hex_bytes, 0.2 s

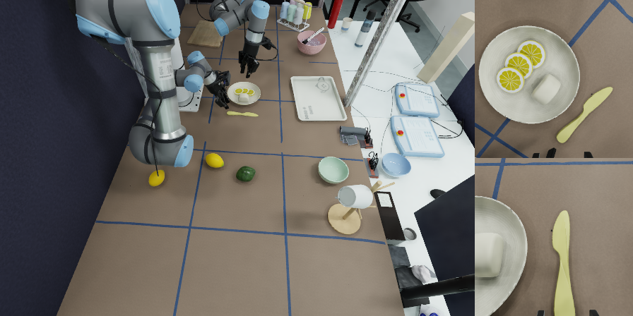R -58 930 996, 45 89 -4, -8 0 -100, 45. L 39 788 1072, -19 97 -14, 58 0 -82, 45. Camera 1000, 0 82 57, 100 0 0

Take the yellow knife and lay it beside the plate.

done
